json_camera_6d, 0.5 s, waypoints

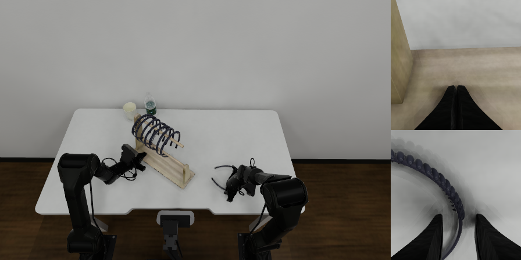R 147 274 989, -23 51 83, -28 78 -56, 28. L -260 125 1078, 52 -32 79, 80 50 -33, 0. Camera 982, 2 -57 -82
{"right": {"position": [0.147, 0.274, 0.989], "rotation": [0.932, 0.360, 0.045, -0.276, 0.784, -0.555], "gripper": 0.028}, "left": {"position": [-0.260, 0.125, 1.078], "rotation": [0.294, -0.802, -0.520, 0.800, 0.505, -0.325], "gripper": 0.000}}

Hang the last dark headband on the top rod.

{"right": {"position": [0.148, 0.279, 0.990], "rotation": [0.941, 0.336, 0.047, -0.257, 0.796, -0.548], "gripper": 0.028}, "left": {"position": [-0.264, 0.135, 1.082], "rotation": [0.303, -0.823, -0.480, 0.805, 0.491, -0.334], "gripper": 0.000}}
